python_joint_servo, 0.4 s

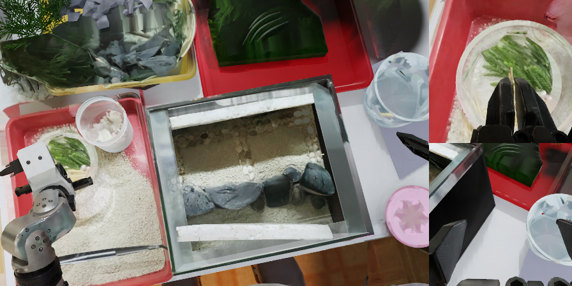R joints 4 -76 -53 7 26 56 83, 237 -347 222, 70 40 -59, 46 -89 -6, 81. L joints -31 50 8 -4 -90 76 53, 331 264 65, 63 14 -76, 14 -99 -6, 3. Camera 138 5 843, 21 -5 -98, -23 -97 0
right.servo_j([0.078, -1.333, -0.929, 0.121, 0.450, 0.977, 1.446])
right.gripper.move(0.081)
left.servo_j([-0.547, 0.867, 0.144, -0.072, -1.571, 1.328, 0.933])
left.gripper.move(0.003)

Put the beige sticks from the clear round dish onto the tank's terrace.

left.servo_j([-0.574, 0.915, 0.144, -0.090, -1.554, 1.346, 0.866])
left.gripper.move(0.000)
